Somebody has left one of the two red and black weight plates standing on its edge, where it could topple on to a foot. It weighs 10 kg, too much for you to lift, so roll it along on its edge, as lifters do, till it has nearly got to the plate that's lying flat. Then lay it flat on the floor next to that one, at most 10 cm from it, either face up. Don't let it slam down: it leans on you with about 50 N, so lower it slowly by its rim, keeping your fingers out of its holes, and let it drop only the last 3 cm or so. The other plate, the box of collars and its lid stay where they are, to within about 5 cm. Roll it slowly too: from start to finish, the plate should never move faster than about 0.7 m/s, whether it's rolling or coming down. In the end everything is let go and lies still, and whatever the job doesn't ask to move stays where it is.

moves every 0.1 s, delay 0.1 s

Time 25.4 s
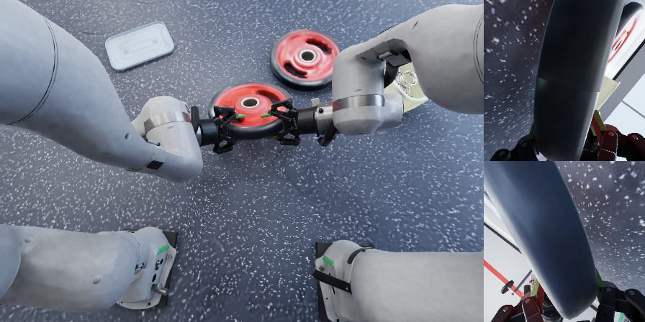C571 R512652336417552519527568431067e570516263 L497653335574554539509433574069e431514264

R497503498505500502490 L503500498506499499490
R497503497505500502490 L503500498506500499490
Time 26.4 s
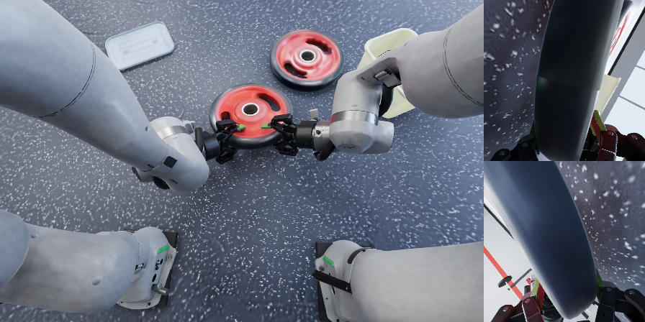C571 R513661332416547527526578443067e572520271 L498662332574548548510422562068e432518275

R497497500503499502490 L503495500503500499490
R497496500503499502490 L503494500503500498490
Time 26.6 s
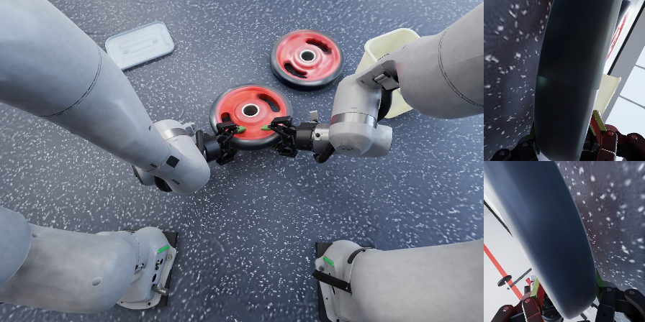C571 R513662332416546528526579445067e572521273 L497663332573547549510421560068e432518276

R497497499503499502490 L503495499503500498490
R497499499503500502490 L503497499504500498490
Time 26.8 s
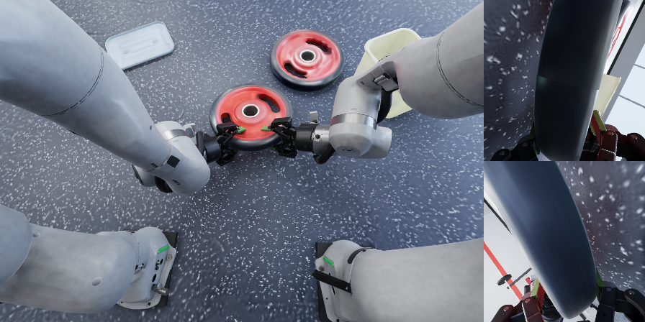C571 R513663332416546528526580446067e572522274 L498664332573547550510420559068e432519277

R497499499503500502490 L504497499504500498490
R497496500 L503494500503500498490
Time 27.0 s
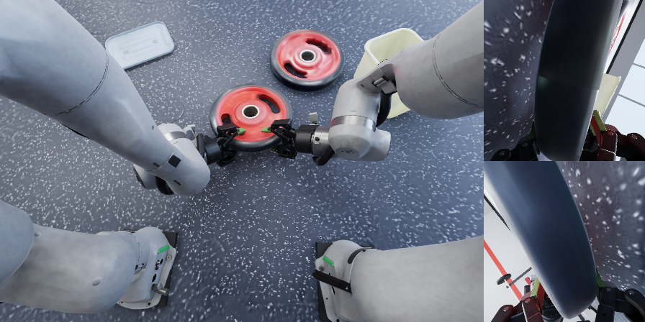C571 R513664331416545529525582448067e573522275 L498665331573546551511419558068e433520279

R497494500 L503492500
R497492501 L503491500
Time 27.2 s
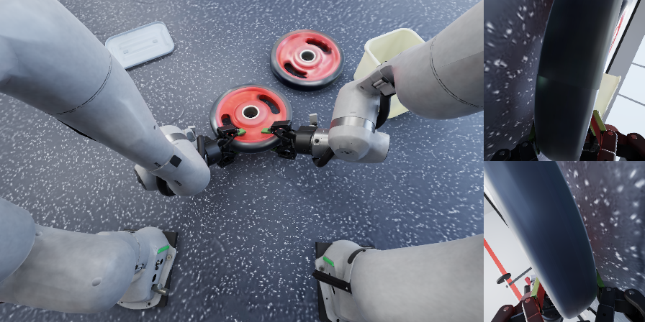C571 R513665331416545530525582449067e573523276 L498665331573545551511418557068e433521280

R497492501 L503491501
R497492501 L503491501
R497492501 L503491501
R497492501 L503491501
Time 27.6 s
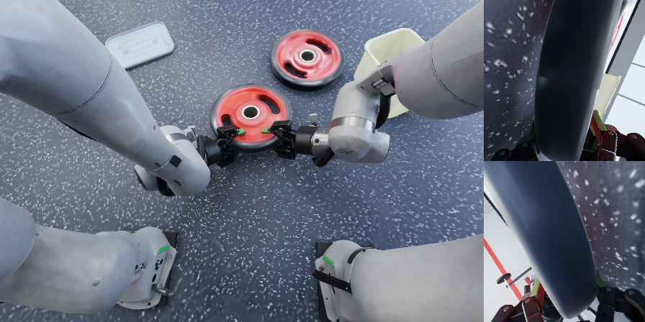C571 R513665331416545530525582449067e573523276 L498665331573545551510418557068e433521280

R497493501 L504491501
R497494500 L504492501
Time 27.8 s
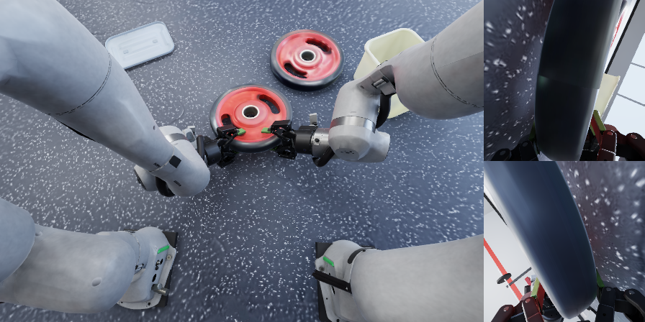C571 R513665331416545530525582448066e573523275 L497665331573545552510418557067e433520280

R497495500 L504493500
R497495500 L504494500
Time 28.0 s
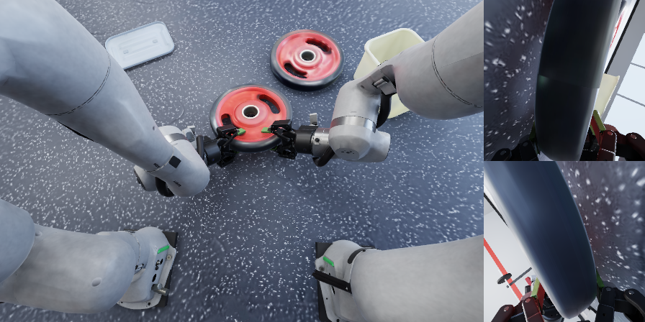C571 R513664331416545530525582448066e573523275 L497665331573544552510418557067e433520280

R497495500 L504494500
R497496500 L504494500
R497496500 L504494500
R497496500 L504494500
R497496500 L504494500
R497496500 L504495500
R497496500 L504495500
R497497500 L504495500
R497497500 L504495500
R497497500 L504496500
R497497500 L504496500
R497497500 L504496500
R497499500502499501490 L504498500502501499490
R497501499503499501490 L505500499
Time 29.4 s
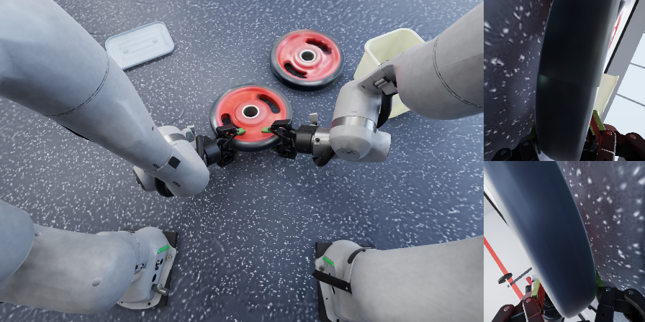C571 R513664331415544530525582449065e573522275 L497664331573544552510418556066e433520279

R497504499503499501490 L505502499503501500490
R497505499503500501490 L505503499503500500490
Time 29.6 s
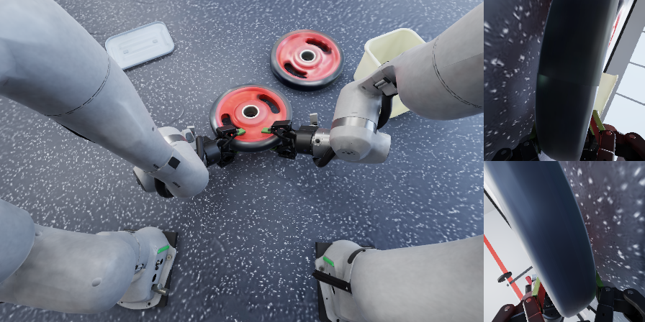C571 R513664331415543530525583450065e573523276 L497665331573543552510417555066e433521280

R498503499502500501523 L503501498502500500522
R500501499501500501523 L502499498501501499522
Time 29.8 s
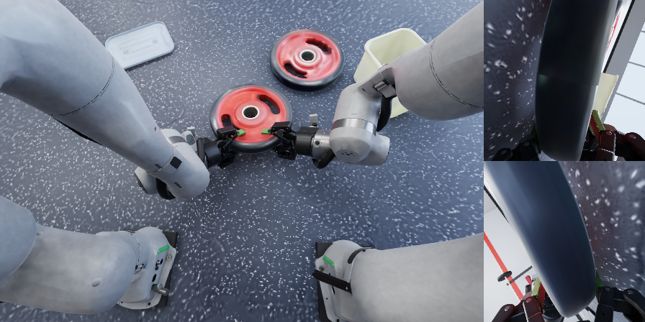C571 R513665331415543531525584452065e573524277 L497666331573543553510416553066e433521281

R508499496500500501523 L495498493500501499522
R500500500500500500516 L500500500500500500514
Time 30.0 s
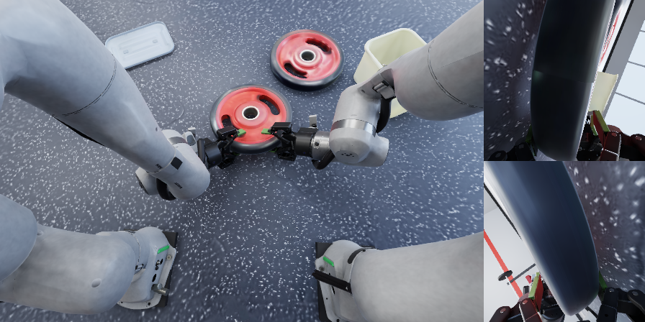C571 R512666330415542531524584451076e573524277 L498666330573543553510416554078e433521282

R500500500500500500507 L500500500500500500505
R499500504 L505499508
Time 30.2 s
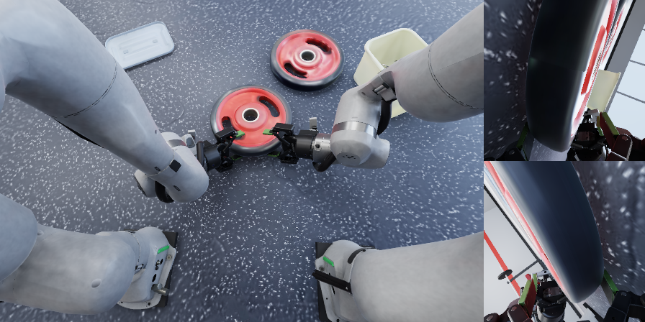C571 R513666328415543530525584451088e573524277 L498667328574543552511417555088e433522282

R499499504 L505498508
R499500504 L505498508
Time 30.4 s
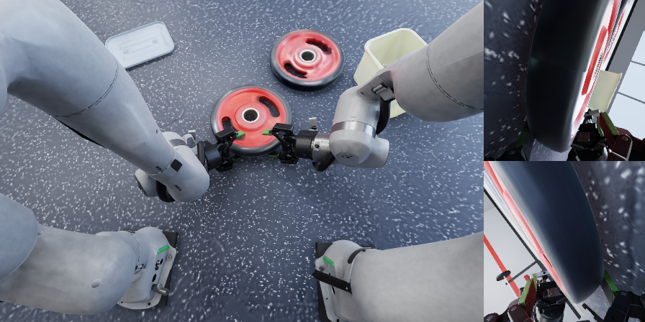C571 R513667328415543530525583451088e573524277 L498667328573544552511417555088e434522282

R499500504 L504498508
R498500504 L503498507
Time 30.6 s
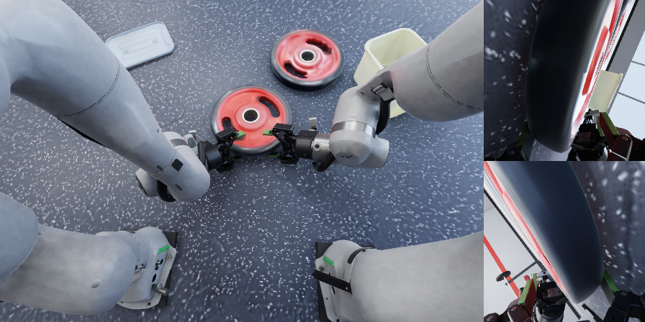C571 R513667328415544530525583450088e573524278 L498668328573544552511417555088e434522282

R499500504 L503498507
R499500504 L503498507
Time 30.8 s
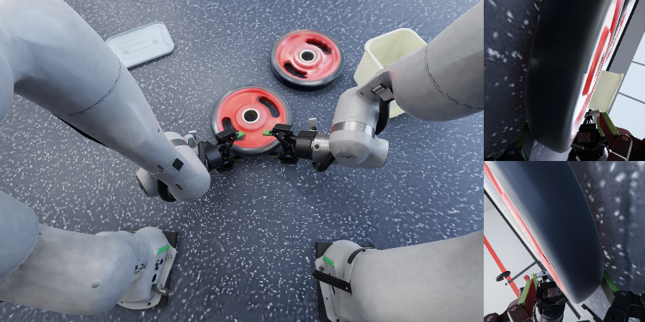C571 R513668328415544530525583450088e573525278 L498668328573545551511418555088e434522283

R499500505 L502498507
R494500506 L506498510
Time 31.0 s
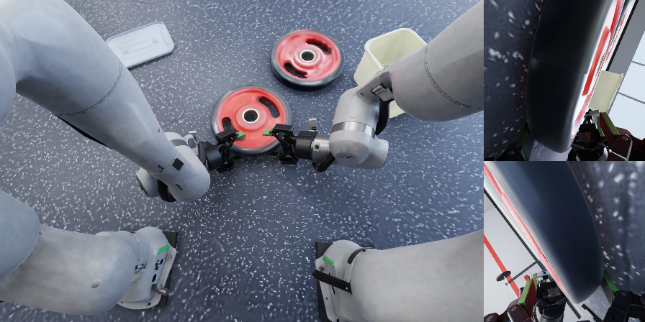C571 R513668328415543530525583450088e573525278 L498668328573544552511417555088e434523283

R494500506 L507498510
R499493505 L502491507
R504485503 L498483504
R517485498 L487483496
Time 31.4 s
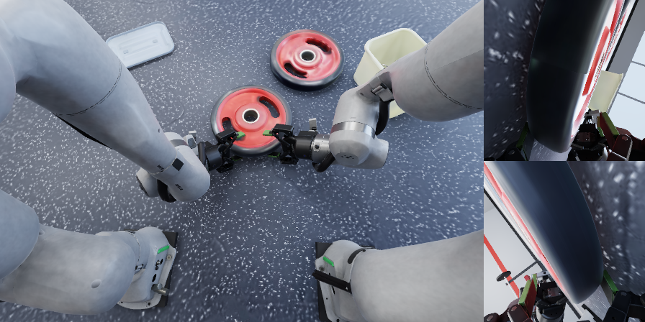C571 R513667328415543530525583450088e573525278 L498668328573544552511417555088e434523283

R500500500500500500500 L500500500500500500500
R500500500500500500500 L500500500500500500500
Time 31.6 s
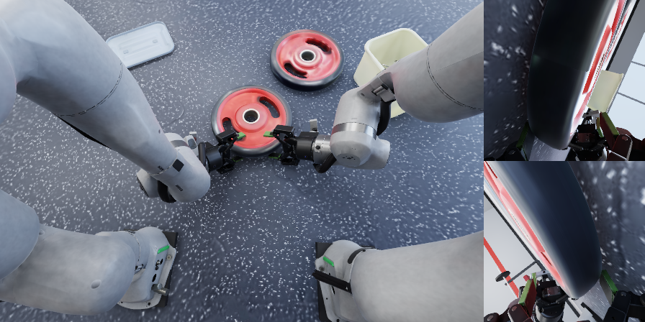C571 R513668327415544529525583449088e573524278 L498668327574544551510418556088e434523283

R499500503
R498502503 L500501501
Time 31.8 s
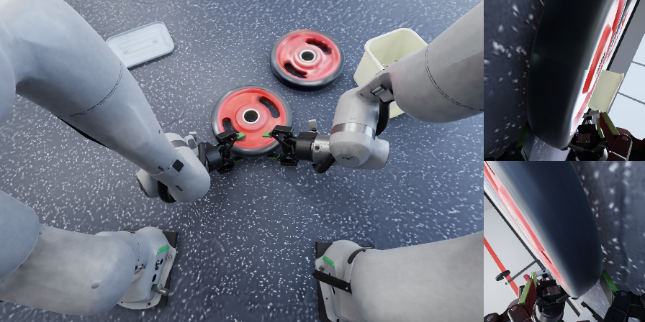C571 R513667326415544528525582449088e573524278 L498668327574545551511418556088e434522283

R494502505
R489502508
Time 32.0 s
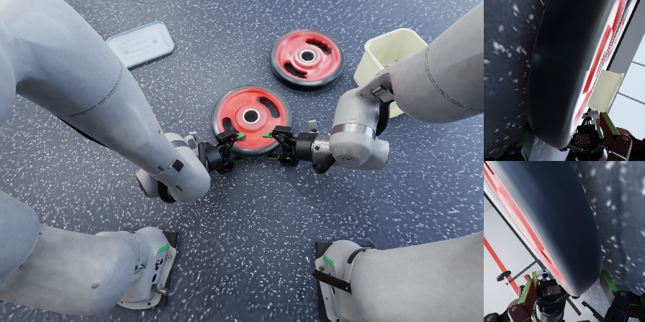C571 R513667326415544528525582448088e573524277 L498668327574545551510418556088e434522283

R490502508
R496494507 L497493498
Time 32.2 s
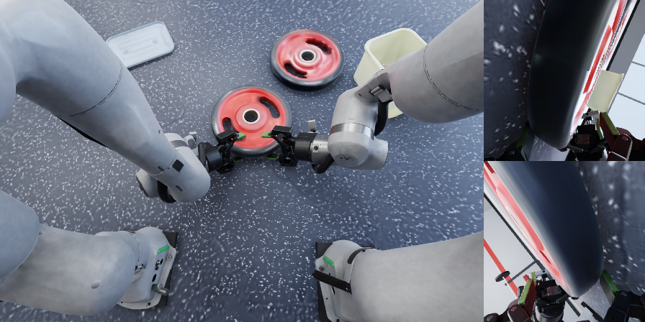C571 R512668326415545528526582449088e573524277 L498668327574544551510418557088e434522283

R503485506 L494486496
R516485501 L482486488
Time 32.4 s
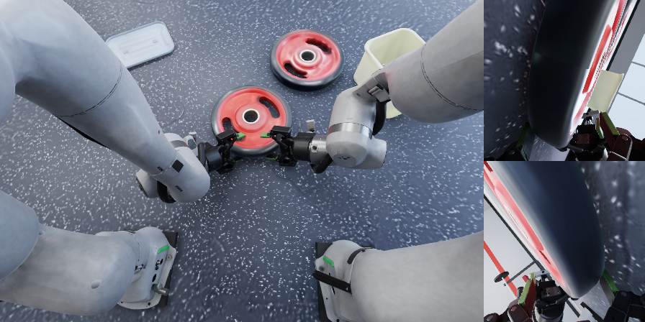C571 R511668326415545528527581448088e572524277 L498668327574544551510418557088e434522283

R500500500500500500500 L500500500
R500500500500500500500 L500500500500500500500
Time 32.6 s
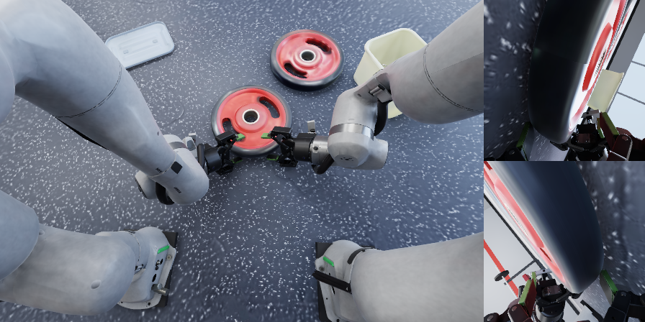C571 R512665325414543527525582449088e572523276 L498668326574544551510418557088e434522283

R494518502499500496500 L504500503
R497516503499500496500 L504500503
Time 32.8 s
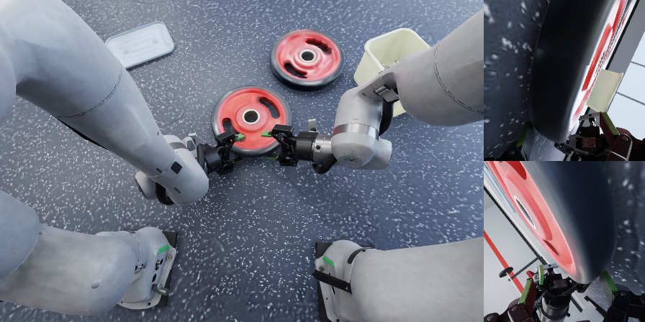C571 R511664325413542527524582448088e572522274 L498668326574544551509418557088e434522283

R501510504 L504500503
R510502502 L497493498
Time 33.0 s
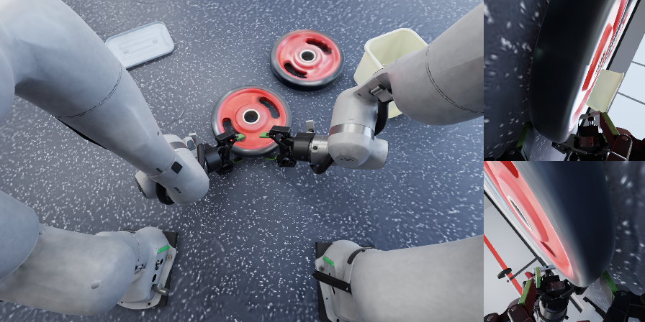C571 R510665324414543526525582448088e572523275 L498668326574544551510418557088e434522283

R517495500 L491485494
R530496496 L480485486
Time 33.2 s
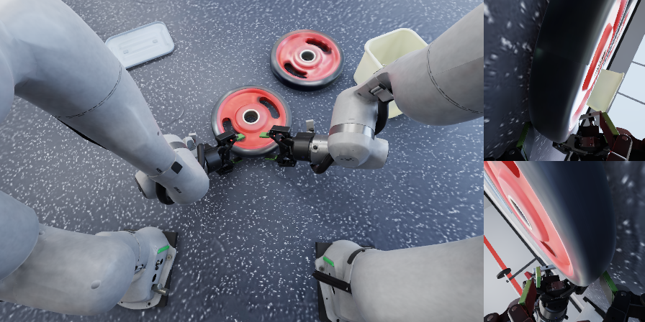C571 R511664325414543527525582448088e572522274 L498668326574545550510419557088e434522282

R500500500500500500500 L500500500
R500500500 L500500500
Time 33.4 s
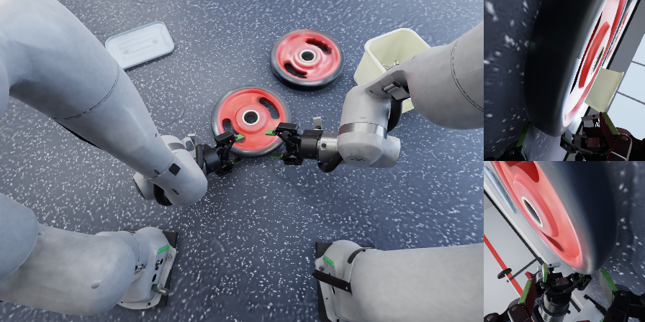C571 R515660324414542527524582448088e573519270 L496666325575543551509418556088e434521281

R500504502 L506518503497500502500
R517506501500501496500 L498515505498499504500
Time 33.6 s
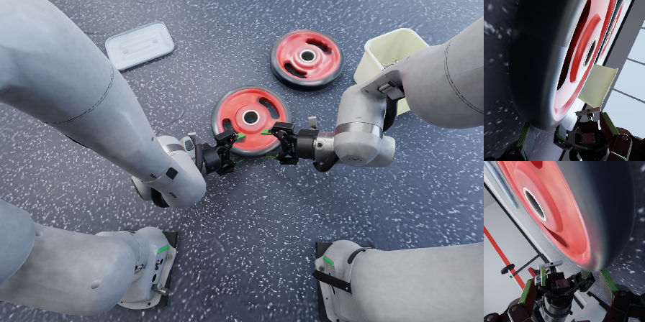C571 R510658324412540526522583449088e572519270 L499664324576541550507417556088e434520279

R512511502500501495500 L498516504498499504500
R498510499 L498509502500499503500
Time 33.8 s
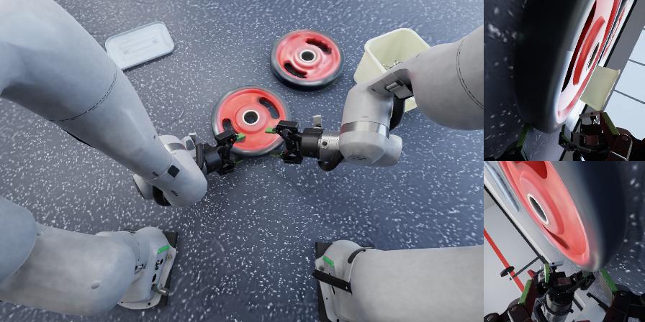C571 R514658325413541527523583449087e573519268 L499665325576542550508418557088e434521280

R500511500500501497500 L497510503499499504500
R507511501500501497500 L500509506
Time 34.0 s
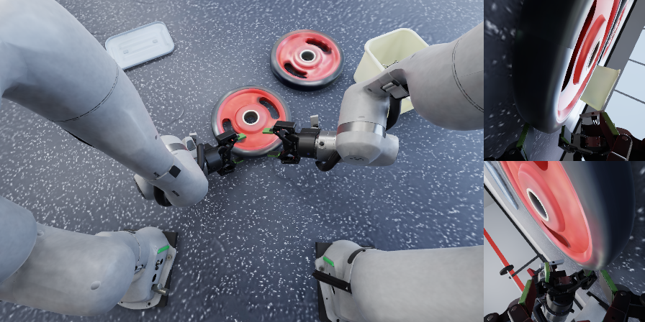C571 R512658325413541526524583449087e572519268 L499666325576542550508418557088e434521280

R507511500 L500508506
R510503498 L495500503
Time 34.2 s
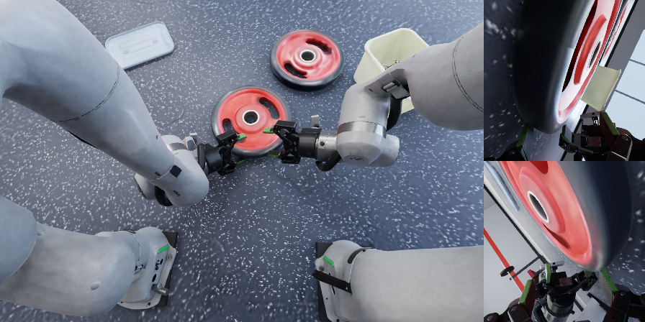C571 R512658325413541527523583449087e572519268 L500665325576542550508418557088e434521280

R500500500500500500500 L500500500500500500500
R500500500 L500500500
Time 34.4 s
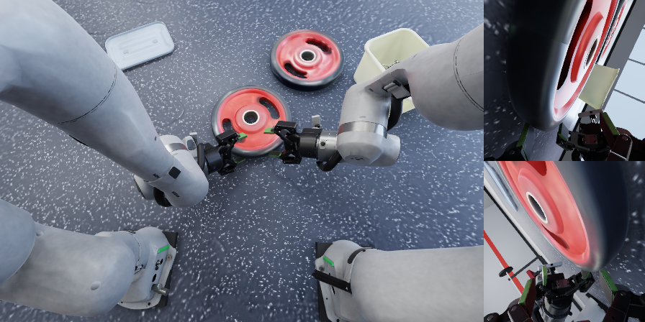C571 R513657325413541527524583449087e572518268 L500664324576542550508418557088e434520279

R500506499
R506509501500501497500 L500508502
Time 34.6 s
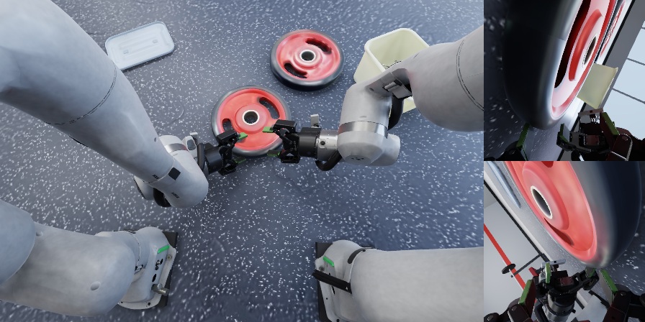C571 R512656325412540527522583449087e572518267 L500663324576541550507418557088e434520278

R504507501 L499508502
R503506500 L499508502
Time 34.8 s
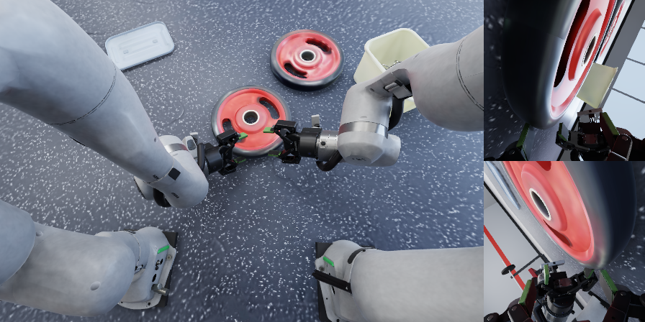C571 R512657325413540527523583449087e572518267 L501663324577541550507418557088e434520278

R503506500 L498508503
R503506500 L498507503
